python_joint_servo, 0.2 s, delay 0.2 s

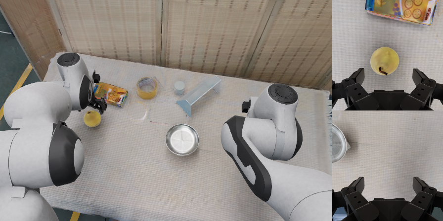R joints 1 -21 -2 -149 0 128 -43, 406 -256 244, 0 0 -100, -5 -100 0, 85. L joints 4 20 4 -122 -2 142 -32, 567 333 110, 0 1 -100, -5 -100 -1, 85. Camera 27 -3 1116, 49 2 -87, 8 -100 2
right.servo_j([0.018, -0.363, -0.036, -2.598, -0.008, 2.231, -0.752])
right.gripper.move(0.085)
left.servo_j([0.071, 0.345, 0.077, -2.138, -0.039, 2.480, -0.562])
left.gripper.move(0.085)

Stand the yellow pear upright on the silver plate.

left.servo_j([0.083, 0.458, 0.077, -2.109, -0.058, 2.564, -0.536])
